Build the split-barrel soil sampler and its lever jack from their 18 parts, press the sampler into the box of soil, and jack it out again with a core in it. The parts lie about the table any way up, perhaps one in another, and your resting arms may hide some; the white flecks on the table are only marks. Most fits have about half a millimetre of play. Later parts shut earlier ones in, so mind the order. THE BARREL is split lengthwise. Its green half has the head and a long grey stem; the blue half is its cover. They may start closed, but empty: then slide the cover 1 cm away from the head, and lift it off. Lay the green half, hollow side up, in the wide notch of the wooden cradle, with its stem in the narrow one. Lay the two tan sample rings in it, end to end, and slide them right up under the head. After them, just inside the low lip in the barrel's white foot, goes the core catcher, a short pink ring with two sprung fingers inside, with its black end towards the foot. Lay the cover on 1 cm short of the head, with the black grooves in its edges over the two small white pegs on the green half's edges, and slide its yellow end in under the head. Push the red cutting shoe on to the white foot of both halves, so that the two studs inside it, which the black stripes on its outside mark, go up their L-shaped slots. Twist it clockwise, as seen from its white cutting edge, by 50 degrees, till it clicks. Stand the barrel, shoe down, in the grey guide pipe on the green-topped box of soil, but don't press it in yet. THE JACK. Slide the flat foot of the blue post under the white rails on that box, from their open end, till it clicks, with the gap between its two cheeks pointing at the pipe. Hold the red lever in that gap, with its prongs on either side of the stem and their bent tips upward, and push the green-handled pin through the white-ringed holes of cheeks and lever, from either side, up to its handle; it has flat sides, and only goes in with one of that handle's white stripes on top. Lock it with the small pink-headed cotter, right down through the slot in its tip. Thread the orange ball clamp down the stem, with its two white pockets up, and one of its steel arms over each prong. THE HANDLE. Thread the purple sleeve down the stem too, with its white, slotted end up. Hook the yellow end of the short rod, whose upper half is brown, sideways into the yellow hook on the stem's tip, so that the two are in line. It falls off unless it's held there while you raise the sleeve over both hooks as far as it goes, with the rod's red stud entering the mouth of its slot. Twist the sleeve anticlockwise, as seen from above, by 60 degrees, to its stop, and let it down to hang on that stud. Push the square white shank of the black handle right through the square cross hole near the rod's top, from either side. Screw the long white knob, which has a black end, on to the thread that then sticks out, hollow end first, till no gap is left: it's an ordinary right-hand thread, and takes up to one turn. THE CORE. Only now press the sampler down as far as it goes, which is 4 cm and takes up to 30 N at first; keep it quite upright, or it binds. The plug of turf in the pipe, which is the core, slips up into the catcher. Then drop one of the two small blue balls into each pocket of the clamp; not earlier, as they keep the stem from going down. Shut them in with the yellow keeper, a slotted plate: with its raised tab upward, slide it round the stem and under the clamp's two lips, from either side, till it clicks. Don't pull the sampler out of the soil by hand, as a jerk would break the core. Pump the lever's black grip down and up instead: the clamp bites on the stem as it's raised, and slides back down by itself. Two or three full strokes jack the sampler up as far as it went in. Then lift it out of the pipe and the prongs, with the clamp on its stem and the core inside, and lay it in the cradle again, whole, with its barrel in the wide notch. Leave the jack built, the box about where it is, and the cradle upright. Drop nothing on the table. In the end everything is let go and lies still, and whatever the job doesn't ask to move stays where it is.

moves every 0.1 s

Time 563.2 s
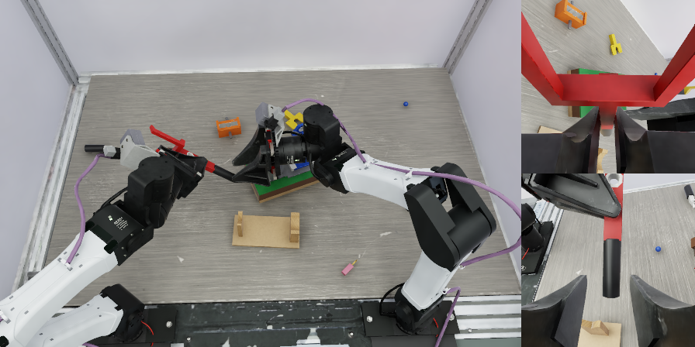C560 R481691363401508490492519598041 L464685366513535593562424520012

R488508503
R491507504
R492504504500502500500
R492502504
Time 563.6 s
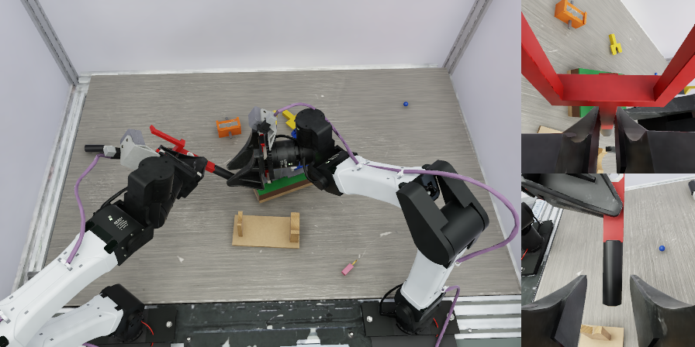C560 R478694362401509490492521597041 L464685366513535593562424520012

R491502503
R493502503
R494503502
R495503503500502500500
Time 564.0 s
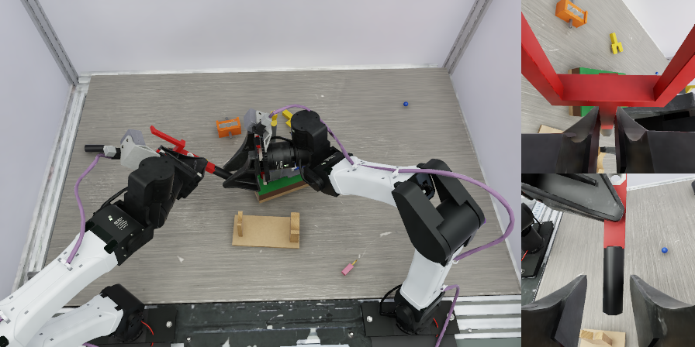C560 R476694362401509489491521597041 L464685366513536592563425520012

R496502504
R497502504
R498500504
R499500505
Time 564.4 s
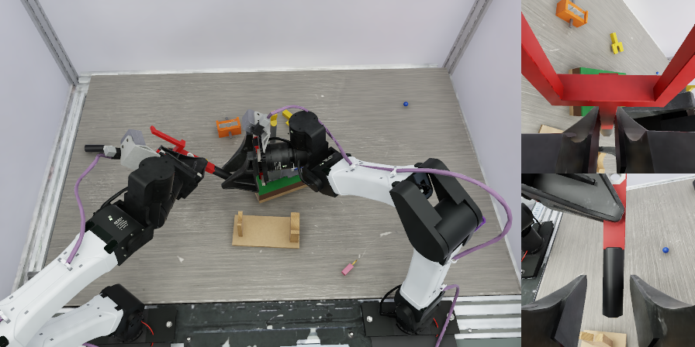C560 R476695361401509489491522597041 L464685366513536592563425520012

R499500504
R499500504
R499500503
hold
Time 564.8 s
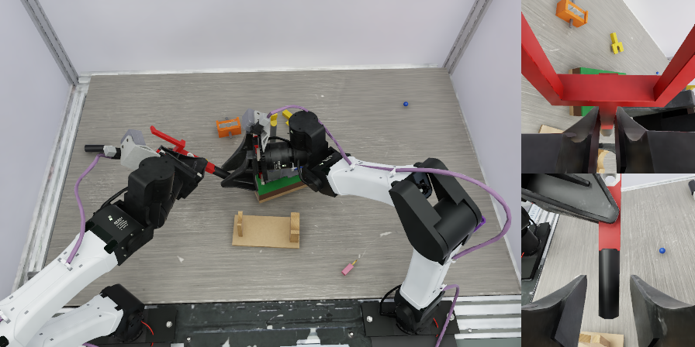C560 R475695362401509491493521598041 L464685366513536592563425520012

hold
hold
R500499499500500500467
R500500499500500500467
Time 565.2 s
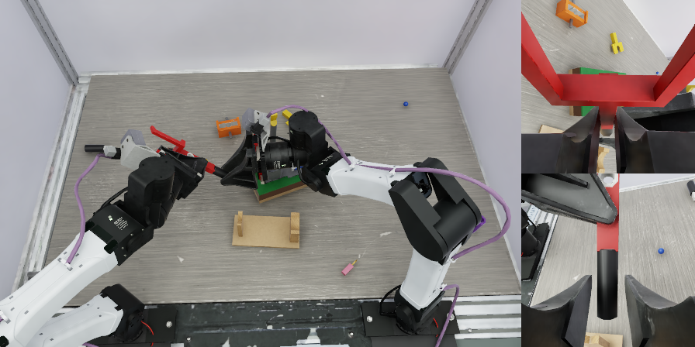C560 R475695363401509491493521598025 L464685366513536592563425520012

R500500499500500500477
R501500500500500500491
R501500500500500500491
R501500500500500500491
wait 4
L500499501500500500523
L500499500500500500523
